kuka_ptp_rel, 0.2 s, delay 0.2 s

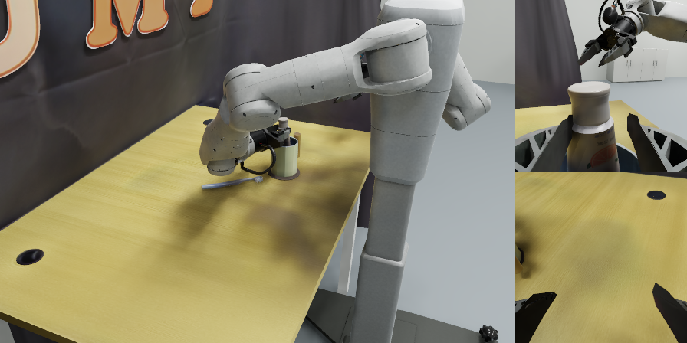R joints -125 -79 152 -121 1 29 82, 250 -393 163, 74 34 -58, 38 -92 -6, 82. L joints 16 -69 38 -66 -92 -42 -61, 329 -104 150, -34 -94 -4, -94 34 5, 45. Camera -93 1096 696, 34 -81 -48, -92 -39 0

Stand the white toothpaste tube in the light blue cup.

L: PTP_REL {A1 -1.24, A2 1.55, A3 -0.09, A4 -1.29, A5 -0.30, A6 0.45, A7 -0.77}
L: GRIP(48.3)
